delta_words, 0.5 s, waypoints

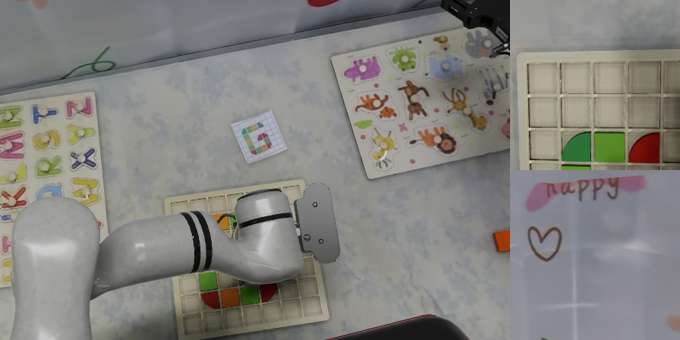R 283 737 475, -46 24 85, 88 2 47, 64. L -18 950 143, -9 99 7, 14 8 -99, 23. Camera 976, 0 96 28, 100 0 0

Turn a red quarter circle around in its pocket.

L right 2 down 6 near 1 tipaway 0 close 2
